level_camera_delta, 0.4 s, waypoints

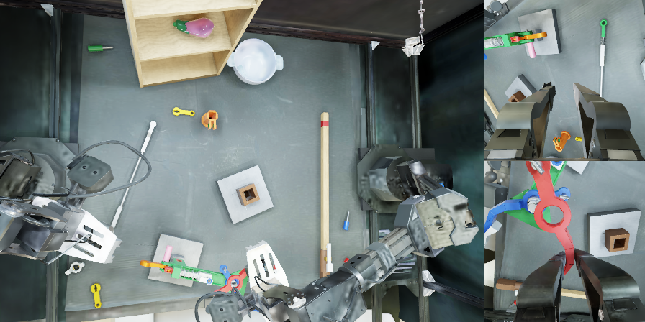R 198 647 -175, -4 100 4, -31 -5 95, 8. L -91 627 -92, 38 91 -16, -83 41 38, 20. Camera 850, 25 96 7, 97 -26 0

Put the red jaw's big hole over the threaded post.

R509518481496496496492 L500500500500500500501
